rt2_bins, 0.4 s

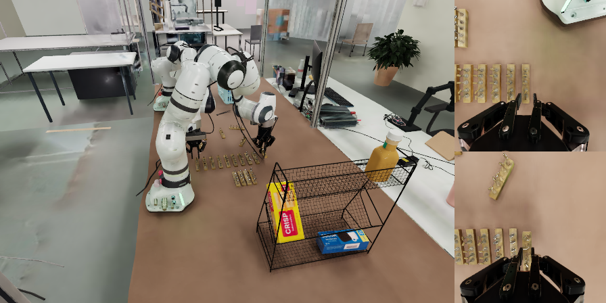R 495 -277 52, 0 0 -100, 100 -1 0, 22. L 103 -241 42, -2 -16 -99, -100 2 2, 34. Camera 41 -1402 865, 17 81 -57, 98 -21 0

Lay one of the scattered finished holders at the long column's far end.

0 128 127 129 128 127 129 254 128 128 129 128 128 128 159
